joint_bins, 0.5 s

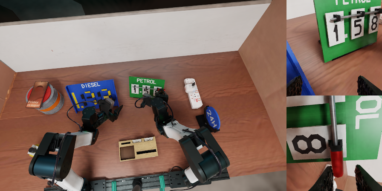R joints 22 98 38 35 32 -75, 431 -175 124, 92 -20 -35, 34 -9 94, 26. L joints -14 106 33 55 32 5, 402 74 96, 67 -69 -27, -70 -71 8, 58. Camera 49 -50 878, 45 -3 -89, -10 -99 -2

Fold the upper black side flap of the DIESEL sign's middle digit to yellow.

141 128 138 113 133 162 69 159 108 133 88 134 130 173
